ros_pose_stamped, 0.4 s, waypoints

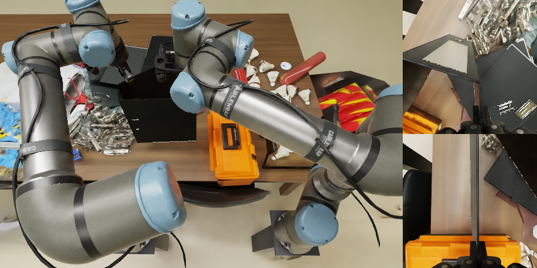R 368 91 361, 0 6 -100, 100 5 0, 4. L 450 299 359, 6 -8 -99, 82 57 0, 4. Camera -108 41 993, 48 1 -88, 1 -100 -1
right_pose: {position: {x: 0.3682, y: 0.0909, z: 0.3606}, orientation: {x: -0.689, y: -0.724, z: -0.023, w: 0.023}}
right_gripper: {position: 0.0035}
left_pose: {position: {x: 0.4503, y: 0.2988, z: 0.3586}, orientation: {x: 0.461, y: 0.886, z: -0.023, w: 0.045}}
left_gripper: {position: 0.0035}

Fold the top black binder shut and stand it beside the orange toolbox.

right_pose: {position: {x: 0.3226, y: 0.0877, z: 0.3503}, orientation: {x: -0.680, y: -0.732, z: -0.022, w: 0.024}}
right_gripper: {position: 0.0001}
left_pose: {position: {x: 0.3858, y: 0.2776, z: 0.3484}, orientation: {x: 0.605, y: 0.794, z: -0.032, w: 0.039}}
left_gripper: {position: 0.0000}
